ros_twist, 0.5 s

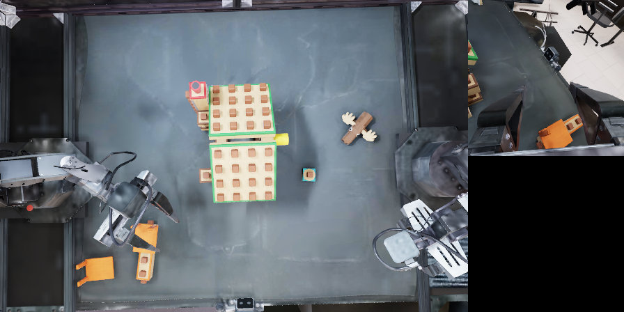R -177 -361 107, -50 5 -86, -83 -32 46, 64. L -112 161 172, -62 -68 -39, -78 50 37, 61. Camera -8 15 856, 7 1 -100, -3 -100 -1

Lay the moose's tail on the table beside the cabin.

right_twist: {linear: {x: 0.023, y: -0.034, z: -0.056}, angular: {x: -0.08, y: -0.86, z: -0.21}}
right_gripper: {position: 0.065}
left_twist: {linear: {x: -0.136, y: 0.084, z: 0.013}, angular: {x: -0.38, y: -0.64, z: -0.96}}
left_gripper: {position: 0.062}
